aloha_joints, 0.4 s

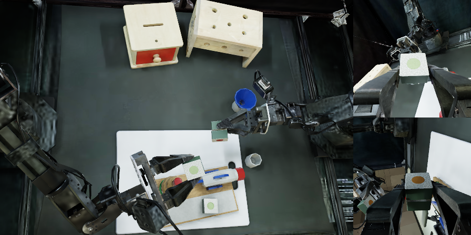R joints 8 -5 58 12 -38 80, -35 -48 154, -1 96 -29, 5 -29 -95, 36. L joints -48 7 35 -74 -80 72, -150 56 247, 37 -93 6, -82 -35 -45, 36. Camera -252 200 863, 32 -18 -93, -6 -98 17
[-0.844, 0.122, 0.609, -1.285, -1.389, 1.262, 0.58, 0.131, -0.080, 1.013, 0.215, -0.660, 1.390, 0.58]

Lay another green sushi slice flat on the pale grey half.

[-0.909, 0.256, 0.423, -1.407, -1.306, 1.172, 0.40, 0.131, -0.080, 1.013, 0.215, -0.660, 1.390, 0.40]
